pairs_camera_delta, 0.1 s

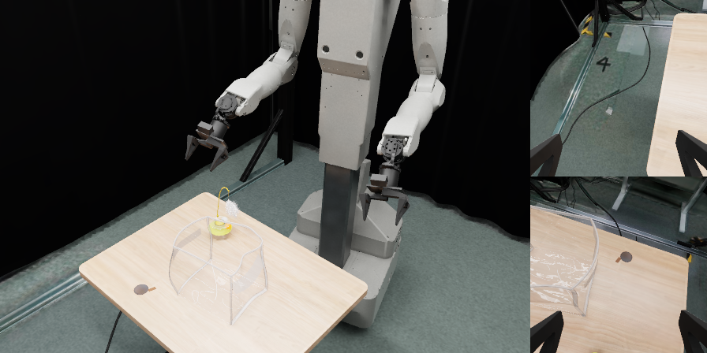R -210 -46 1734, -43 87 -22, -89 -37 27, 89. L 330 121 1538, -23 94 -24, -88 -10 46, 89. Base. Camera 1300, 0 -83 -56

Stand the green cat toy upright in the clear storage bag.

R: position x=+0 y=+0 z=+0 rotation rx=+0.1 ry=+0.0 rz=+0.0 | L: grip=-1 | base forward=+10 left=+0 turn_left=+0.5
